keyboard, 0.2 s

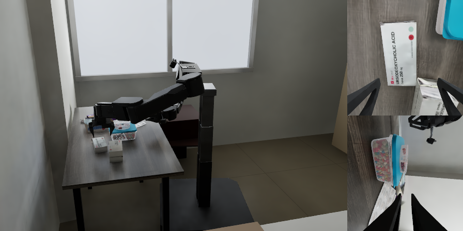R -174 726 1933, -96 8 -28, -7 -100 -6, 16. L -416 735 1687, -6 99 16, 94 1 33, 93. Base. Camera 829, 0 34 94, 100 0 0

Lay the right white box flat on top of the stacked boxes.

L> a5 f1 w5
